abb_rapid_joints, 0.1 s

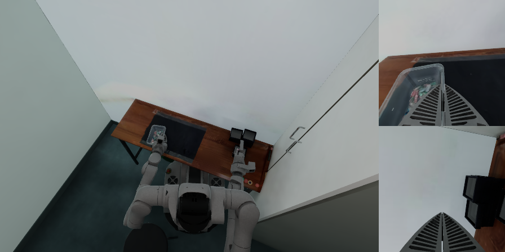R joints -142 6 -1 -153 80 7 -14, 424 -303 218, 97 -21 -14, -16 -6 -99, 0. L joints 109 20 -1 -139 -11 53 5, 534 252 63, 87 -3 -50, -14 -97 -19, 2. Camera -182 3 1397, 52 4 -85, 5 -100 -1
T_ROB_R: MoveAbsJ [-142.0,5.5,-1.4,-153.3,80.0,6.8,-14.1], vmax, fine, tool0;
T_ROB_R: g_MoveTo 0.0;
T_ROB_L: MoveAbsJ [109.1,20.4,-1.1,-139.4,-11.5,53.3,4.6], vmax, fine, tool0;
T_ROB_L: g_MoveTo 2.0;

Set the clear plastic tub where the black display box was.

T_ROB_L: MoveAbsJ [111.4,23.1,-0.1,-140.8,-11.4,50.7,2.3], vmax, fine, tool0;
T_ROB_L: g_MoveTo 0.0;
